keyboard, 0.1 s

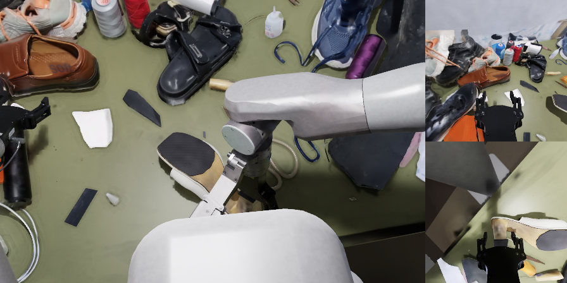R 71 980 195, 4 96 -26, -79 19 58, 70. L -345 899 359, 13 60 79, 99 -1 -16, 70. Camera 1064, 0 95 30, 100 0 0

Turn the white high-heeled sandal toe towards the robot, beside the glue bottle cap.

R> x3
